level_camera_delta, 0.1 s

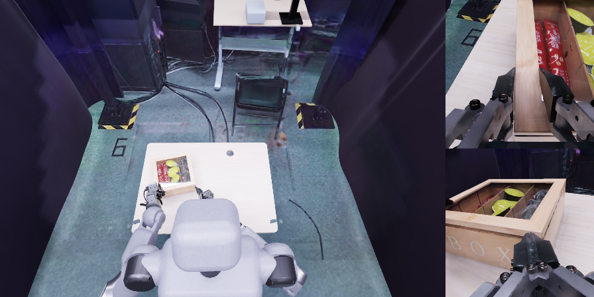R -140 1310 599, -60 24 76, 78 0 62, 2. L -366 1321 625, -20 53 82, 97 0 24, 24. Camera 1415, 1 84 55, 100 -1 0

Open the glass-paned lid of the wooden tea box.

R491501511500500500499 L499475507495500499488
